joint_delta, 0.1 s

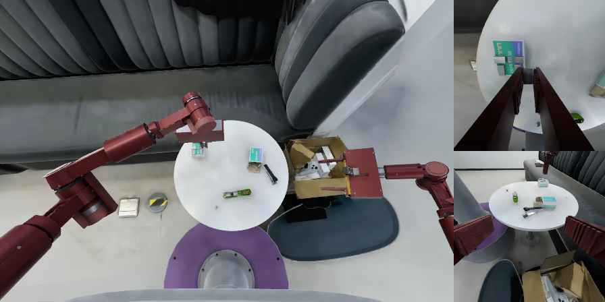R joints 117 -46 -97 -74 107 86 -102, 404 -353 127, 7 88 -47, 100 -8 1, 92. L joints 21 91 -23 -73 -41 94 -66, 536 91 92, 0 0 -100, 6 -100 0, 11. Base. Head 0 69. Camera 225 0 824, 36 0 -93, 0 -100 0

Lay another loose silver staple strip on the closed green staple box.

L485490493535488479538495 B500500500
